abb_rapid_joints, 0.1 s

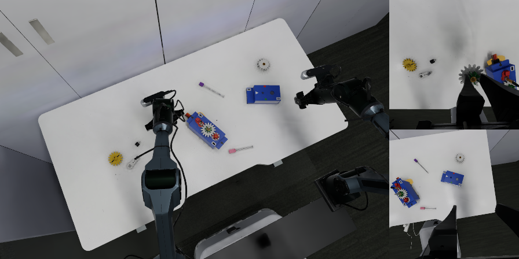R joints -8 80 -48 0 42 0, 301 -344 277, 31 -5 -95, -12 -99 2, 85. L joints -23 139 -109 5 60 -25, 457 133 135, 6 2 -100, 1 -100 -2, 27. Camera 132 192 1229, 23 -13 -96, -43 -90 2
T_ROB_R: MoveAbsJ [-8.1,80.4,-48.3,-0.2,41.9,-0.3], vmax, fine, tool0;
T_ROB_R: g_MoveTo 84.5;
T_ROB_L: MoveAbsJ [-22.8,138.7,-108.9,4.7,59.9,-24.9], vmax, fine, tool0;
T_ROB_L: g_MoveTo 27.4;

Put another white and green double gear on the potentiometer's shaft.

T_ROB_R: g_MoveTo 85.2;
T_ROB_L: MoveAbsJ [-28.2,137.4,-110.0,5.8,60.6,-25.7], vmax, fine, tool0;
T_ROB_L: g_MoveTo 12.4;
